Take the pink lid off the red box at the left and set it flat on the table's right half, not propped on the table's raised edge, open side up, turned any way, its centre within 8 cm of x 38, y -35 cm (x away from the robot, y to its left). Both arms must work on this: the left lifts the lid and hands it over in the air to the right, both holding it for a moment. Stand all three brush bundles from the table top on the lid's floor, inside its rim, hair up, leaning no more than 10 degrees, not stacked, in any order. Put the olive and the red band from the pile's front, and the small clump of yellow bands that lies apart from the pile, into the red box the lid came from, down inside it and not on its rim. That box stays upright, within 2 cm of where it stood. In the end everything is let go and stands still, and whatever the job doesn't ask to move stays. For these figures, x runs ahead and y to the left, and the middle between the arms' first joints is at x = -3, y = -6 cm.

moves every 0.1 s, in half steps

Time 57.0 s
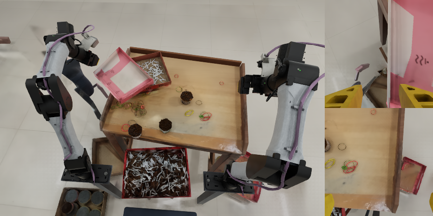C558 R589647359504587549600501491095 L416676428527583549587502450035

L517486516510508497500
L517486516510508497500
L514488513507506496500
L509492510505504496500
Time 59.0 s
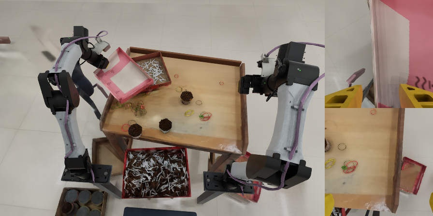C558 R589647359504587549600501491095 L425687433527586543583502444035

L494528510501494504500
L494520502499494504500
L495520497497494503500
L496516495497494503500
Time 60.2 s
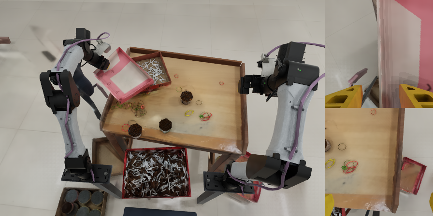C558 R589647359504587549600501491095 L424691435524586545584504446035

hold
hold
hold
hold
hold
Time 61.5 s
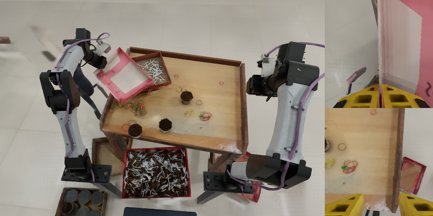C558 R589647359504587549600501491035 L425691434524587544585503447002

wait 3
R467506495501484498500 L505468496
R432512488505466496500 L512440490500502500500
R397520481509440493500 L547430460500506500500
R381516475514422492500 L582428431500510500500
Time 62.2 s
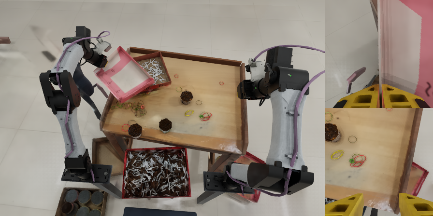C558 R579650357497587549600499510035 L427688432524587543584503445002

R382512481516410491500 L616446395496514501500
R384512485516404491500 L630450380496514499500
R391514489516400491500 L629454383498514499500
R392516487516398491500 L623462391499510498500
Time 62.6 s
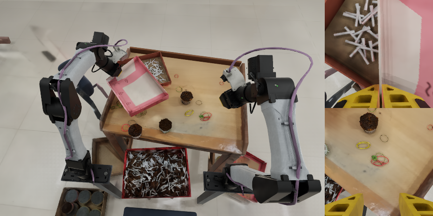C558 R562653354478585548584492553035 L450685413528590534576501435002

R394514484519398493500 L614466402501508498500
R393512480519396493500 L609468407501504498500
R392512478519394493500 L588468428503500497500
R392514478517394493500 L568466446505496495500
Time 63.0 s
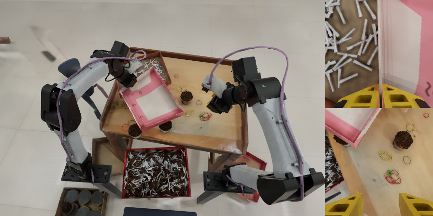C558 R546655351460583538547483587035 L468684396530591529570499429002

R390518479515394494500 L532468474505492496500
R389518475513396494500 L510470493507490496500
R380516471515396496500 L497470505507490496500
R373510469516396498500 L495470505507492496500
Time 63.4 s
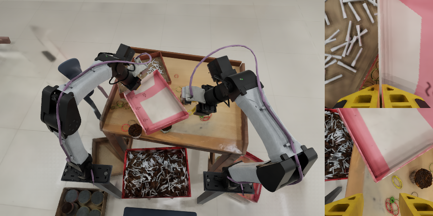C558 R531660349451585520503479598035 L472685394530591529571499429002

R377506470515410500500 L496468507507494496500
R389506473513424501500 L497468505507496496500
R430500480509452502500 L499470504507498496500
R463494486505474503500 L499476504505498496500
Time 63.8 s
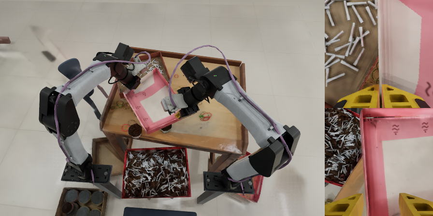C558 R513663345449586503461473588035 L471682394531590532572500431002

R487490491501488504500 L502486506
R494488493499494504500 L502494506
R496490493497496505500 L502496506
R496492493497496505500
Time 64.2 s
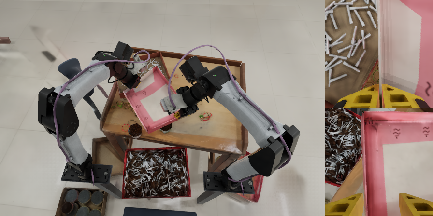C558 R512662345448585503459472587035 L472680394531589533572500431002

R495494491497496503500
R498496492 L498504501
R500498494 L498506501
R503502495 L498506501
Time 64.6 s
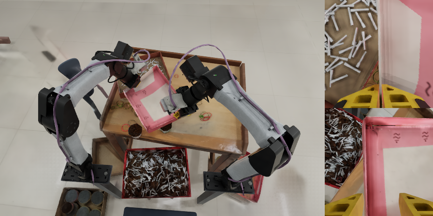C558 R512661344447584502458471586035 L472680394532589533572500431002

R501504496 L498506501
R501504498 L498506501
L499506498
L499506498
L499506498
R498526499490500488500 L499506498
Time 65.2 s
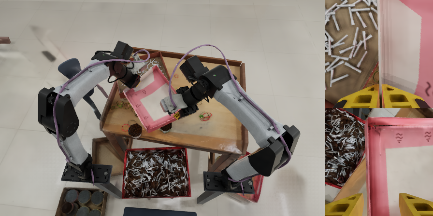C558 R512661344447585501458473587035 L472680394531589533573500431002

R495548497481500476500 L499506498
R495572495471502463500 L499506498
R495582491466502453500 L499506498
R499578490475504463500 L499506498
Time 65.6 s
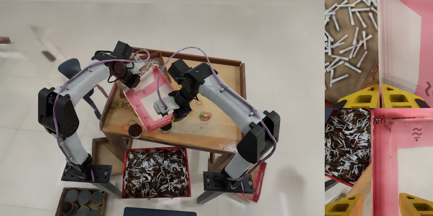C558 R508672344460591487454492588035 L472680394531589533573500431002

R503570489487504475500 L499506498
R507546490496504485500 L499506498
R507530494502504491500 L499504498
R504516501505504495500 L499506498
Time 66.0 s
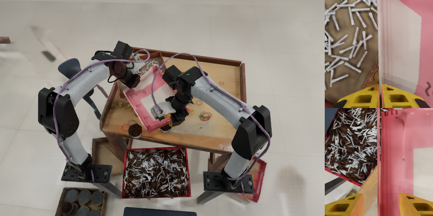C558 R508678342466592482454500589035 L472680394531589533573500431002

R505512503505504495500 L499504498
R507506502505502495500 L499504498
R506506500503502495500 L501504498
R508506500503502495500 L499504498
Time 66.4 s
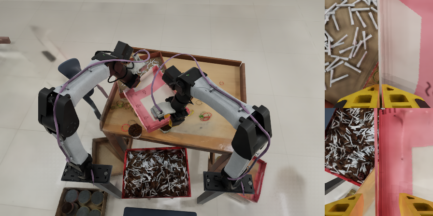C558 R508680343467593483455500589035 L472680394531589533573500431002

R506504498
R506502498
hold
R502496499
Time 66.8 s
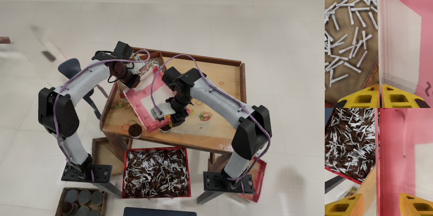C558 R509680343468593484455500589035 L472680394531589533573500431002

R502496499
hold
hold
hold
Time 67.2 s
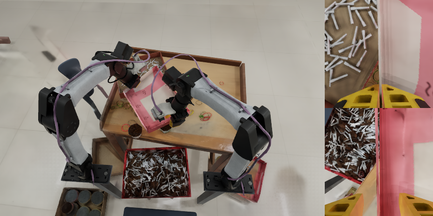C558 R509680342468593484455500589035 L471680394531589533573500431002

hold
hold
R500500500500500500465
R500500500500500500465
R500500500500500500486
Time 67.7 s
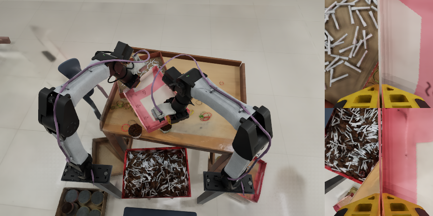C558 R509680342468594484455500589002 L471680394531589533573500431002

hold
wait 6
L502500499500500500540
L502500499500500500540
L502500499500500500526
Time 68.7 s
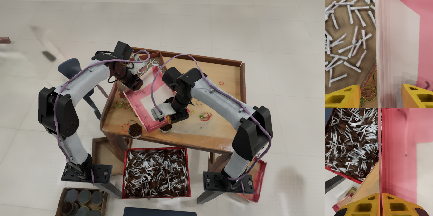C558 R509680342468593484455500589002 L471681394531589533573500431040

hold
hold
hold
L501462502
L499426502
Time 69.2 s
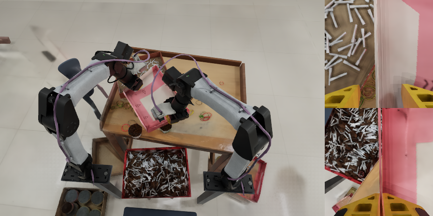C558 R509680342468593484455500589002 L471679394531590532573499431040

L481384493501494502500
L462360482499488502500
R533502516500506500499 L418406450489476505500
R564504530500514500499 L378456428482466509500
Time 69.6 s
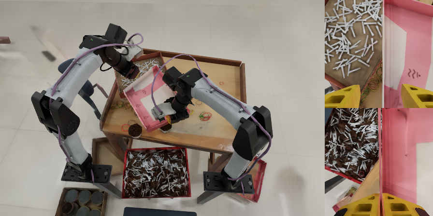C558 R511680343468594485457500590002 L467661393531588535576499435040

R610506550500528500499 L347516408475454513500
R636506563501536502499 L341532399479448512500
R648506567501542502499 L344536405484446511500
R649508564499546502499 L347538414487446512500
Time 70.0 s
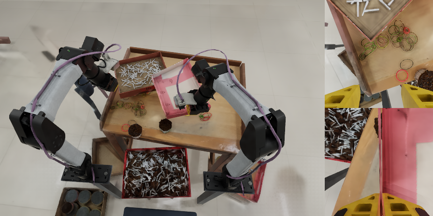C558 R534681355465594494482499598002 L442668377518595527590495456040

R646510561497546503499 L351538421491448511500
R643512559497548503499 L354542423491452511500
R632536556497544503499 L372536430493464510500
R624560557495540505499 L392528441496474509500
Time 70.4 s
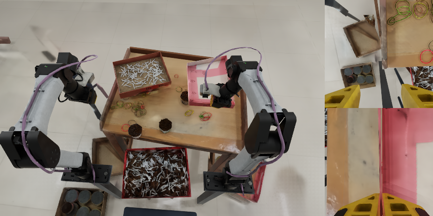C558 R559683366466594505513499599003 L420676365508597523598496483040

R591600551497530505499 L436512464500490508500
R566628542497522505499 L470502481502500508500
R531630529501510504499 L491492496504506507500
R512620528505502505499 L495492497505504505500
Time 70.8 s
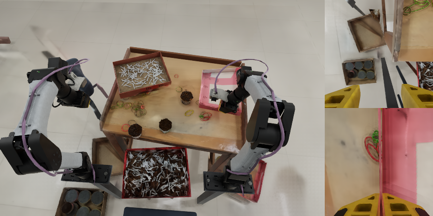C558 R570700368466594505526504596003 L414678362505597522599497487040

R503594526509498504499 L495492497505504505500
R501578525509498504499 L495492497505502505500
R500554523509498504499 L496492499505502505500
R499542517507498504499 L496496499
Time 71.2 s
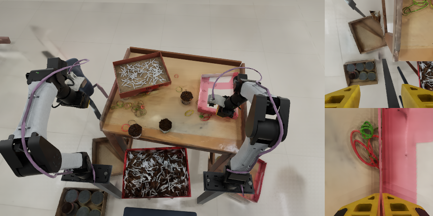C558 R571713370466594508526501597003 L414677362505597524599499485040

R497530513504498505499
R498528507
R497526503
R496524499497498505499
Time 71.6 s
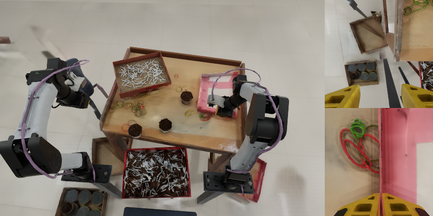C558 R571715372467594510526499596003 L414677362504597524599499485040

R495520497497498505499
R495516495497498505499
R494516493497498505499
R494514493495498505499
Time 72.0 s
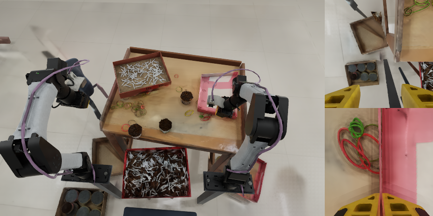C558 R571716372467594510526499596003 L414677362504597524599500485040

R495512495495498505499
R495512495497498505499
R495510495
R496510495
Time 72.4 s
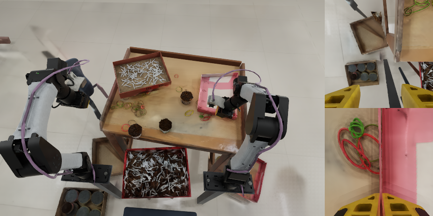C558 R571716372465593510527499596003 L414677362504597524599500485040

R497508497
R497508497
R499506496
R499506496
R499506496
R499506496
R499504496
R499504496
R499504496
R499504496
R499504496
R499504496
R499504496
R499504496498500499540
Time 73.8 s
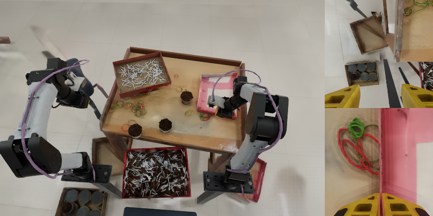C558 R571717372464593510526500597009 L414677362504597524599500485040

R499502496498500499540
R499498496498500499540
R504484507504500499540
R503450510505500496537
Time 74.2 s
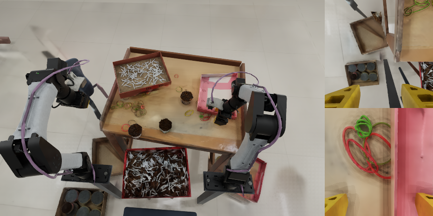C558 R570720370463593506525503597066 L414677362504597524599500485040

R502418514505500496517
R474392532509496487500
R444382545509492481500
R406404556506488471500
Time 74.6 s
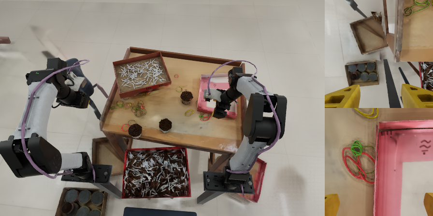C558 R566708376467594510521497598083 L414677362504597524599500485040

R389430562504490463500
R388456567503494458500
R395476571500496456500
R420484562499502461500
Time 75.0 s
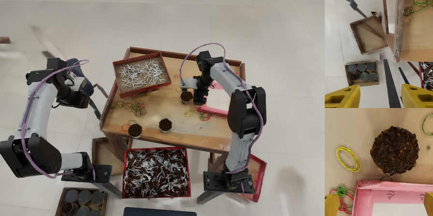C558 R540698390484598512505488599083 L414677362504597524599500485040

R439482555499506467500
R478486527498510478500
R505490509498510486500
R523496494495510491500
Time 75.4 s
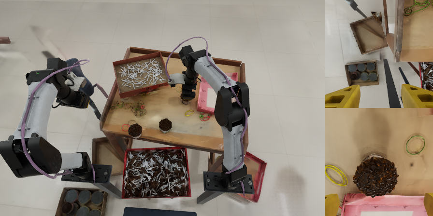C558 R532696395493599513503487599083 L414677362504597524599500485040

R520496497498508492500
R515496502499506496500
R514494504501506498500
R510494506
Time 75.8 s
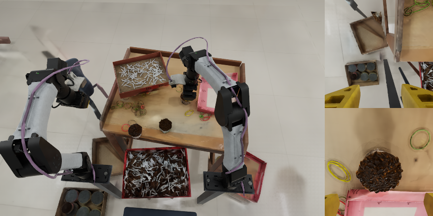C558 R534697394496599511505489599083 L414677362504597524599500485040

R506494507
R504494505
R499494502
hold
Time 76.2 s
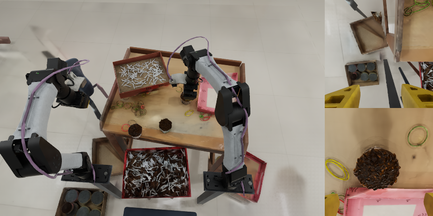C558 R535696395496599512507488599083 L414677362504597524599500485040

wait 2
R499524502493500498500
R499550504488500495500
R501578504479500493500
R503600497472500489500
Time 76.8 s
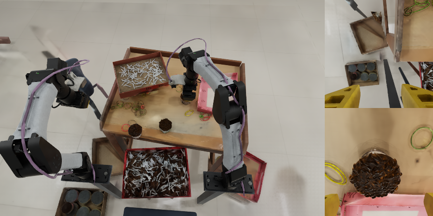C558 R534702396498600507507493600083 L414677362504597524599500485040

R503598495477500492500
R502588493486500496500
R502556493
R501540498
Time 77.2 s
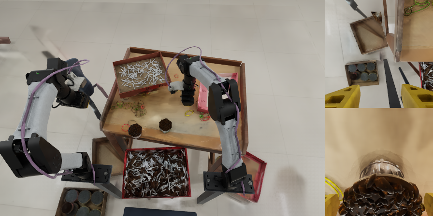C558 R535713395501600499507501600083 L414677362504597524599500485040

R500524500
R501520498
R502520493
R504520493
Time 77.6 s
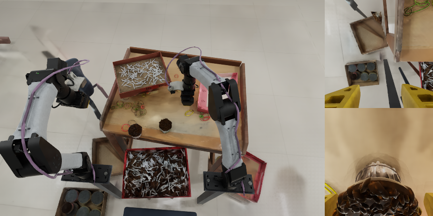C558 R534714396500600501507499600083 L414677362504597524599500485040

R504520493
R502516493
R501512496
R499508496
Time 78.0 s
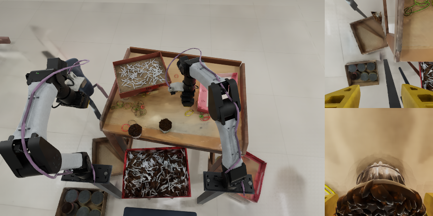C558 R535716395501600500507500600083 L414677362504597524599500485040

R499506498
R499504498
hold
hold
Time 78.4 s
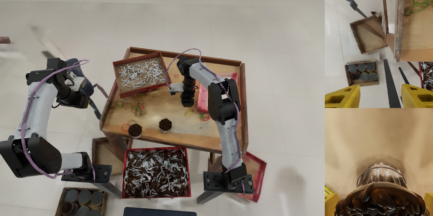C558 R535716395501600499507501600083 L414677362504597524599500485040

hold
hold
R498500499500498500460
R498500499500498500460
R498500499500498500467
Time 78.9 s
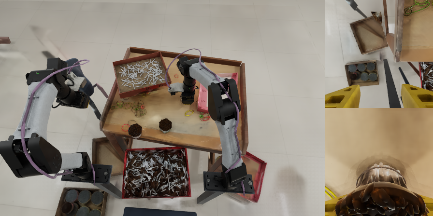C558 R535716395501600499507501600051 L414677362504597524599500485040

R498500501500500500482
R498500501500498500483
R498500501500498500483
R500466500
R500432500
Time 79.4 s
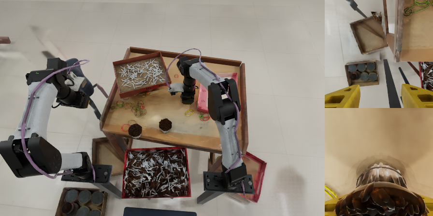C558 R535716395501600499507501600050 L413677362504597524599500485040

R523396500500504500490
R544372500502510499490
R595400492498518501490
R635424485498526499490
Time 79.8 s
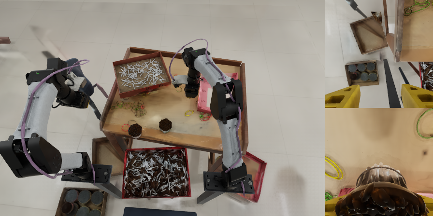C558 R539705397501600500510500600050 L413677362504597524599500485040

R662458484498532499490
R666480485502534499490
R651494491504530501490
R639500500510526499490
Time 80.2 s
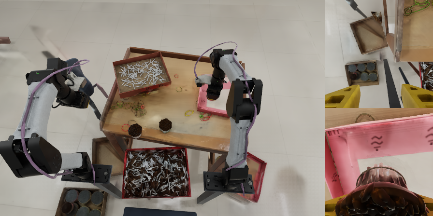C558 R567705394501600493530507595050 L413677362504597524599500485040

R613502512515518500490
R596504515515514500490
R559508517514506498490
R530514517514502498490
